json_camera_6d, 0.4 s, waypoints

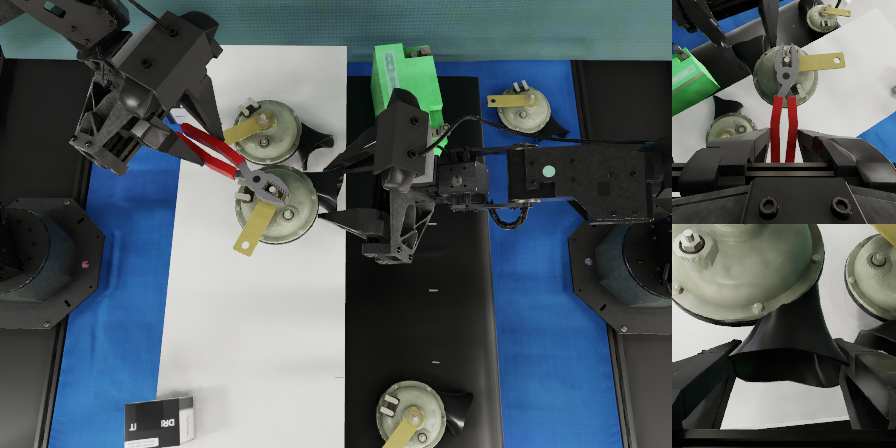R -7 -35 576, -86 4 51, 11 -95 27, 48. L -132 -79 524, 44 52 73, -52 81 -26, 27. Camera 811, 0 -28 -96
{"right": {"position": [-0.007, -0.035, 0.576], "rotation": [-0.500, -0.294, -0.815, 0.113, -0.955, 0.275], "gripper": 0.048}, "left": {"position": [-0.132, -0.079, 0.524], "rotation": [0.730, 0.264, -0.630, -0.522, 0.811, -0.264], "gripper": 0.027}}

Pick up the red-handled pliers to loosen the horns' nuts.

{"right": {"position": [-0.007, -0.035, 0.576], "rotation": [-0.500, -0.294, -0.815, 0.113, -0.955, 0.274], "gripper": 0.004}, "left": {"position": [-0.141, -0.061, 0.517], "rotation": [0.819, 0.079, -0.569, -0.288, 0.914, -0.287], "gripper": 0.000}}
